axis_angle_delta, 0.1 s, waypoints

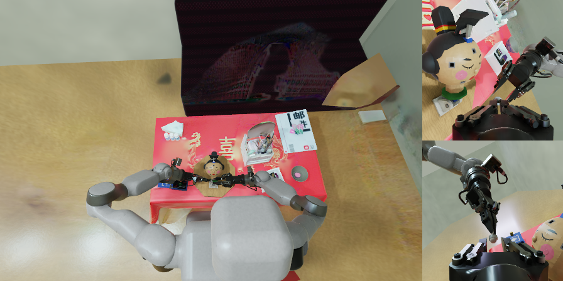R 347 34 199, -1 100 -7, 91 -2 -42, 24. L 350 55 209, -7 -85 -52, -42 -45 79, 4. Camera 37 33 1491, 41 0 -91, -3 -100 -2

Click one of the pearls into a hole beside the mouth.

right position: -0.2 0.1 0.1; rotation: -0.14 -0.14 0.98 0.3; gripper: 0.7
left position: 0.0 0.0 0.1; rotation: -0.21 -0.72 0.66 0.1; gripper: 0.0
